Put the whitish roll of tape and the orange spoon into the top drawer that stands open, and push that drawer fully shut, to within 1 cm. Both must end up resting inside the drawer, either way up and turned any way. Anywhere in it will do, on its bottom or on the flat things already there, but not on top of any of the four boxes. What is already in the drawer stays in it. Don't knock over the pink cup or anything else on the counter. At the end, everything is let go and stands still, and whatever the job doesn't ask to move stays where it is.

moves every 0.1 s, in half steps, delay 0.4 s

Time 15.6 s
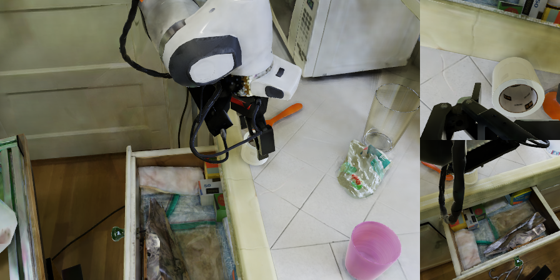C546 R521649390514599505467500595088e432507357

R508506503
R508502503
R508500503
R506500504500500502460
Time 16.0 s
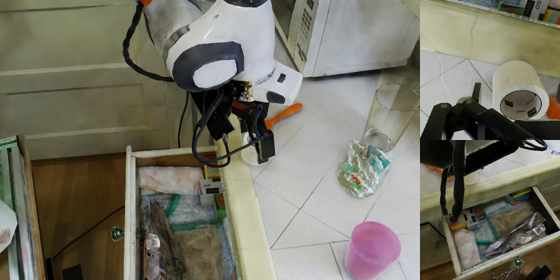C546 R521652390512599505467499595088e435509357

R502500502500500502460
R500502502500500502460
R496500500500500502460
R496500500500500502460
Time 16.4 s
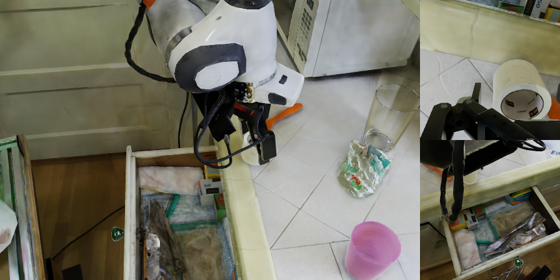C546 R522653390512599505468499595087e435509358

R496500500500500502460
R496500500500500502460
R496500500500500502460
R496500500
